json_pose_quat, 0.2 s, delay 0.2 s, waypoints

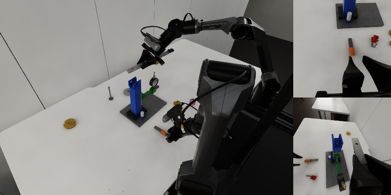R 458 41 236, 25 77 -59, 97 -18 19, 20. L 206 119 46, 57 -3 -82, -3 -100 2, 35. Camera -30 517 686, 50 -52 -69, -72 -69 0
{"right": {"position": [0.458, 0.041, 0.236], "rotation": [0.221, -0.656, -0.603, -0.397], "gripper": 0.020}, "left": {"position": [0.206, 0.119, 0.046], "rotation": [0.014, 0.954, -0.011, 0.298], "gripper": 0.035}}

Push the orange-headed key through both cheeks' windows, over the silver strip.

{"right": {"position": [0.425, 0.069, 0.250], "rotation": [0.346, -0.602, -0.618, -0.369], "gripper": 0.000}, "left": {"position": [0.208, 0.126, 0.043], "rotation": [-0.001, 0.951, -0.011, 0.309]}}
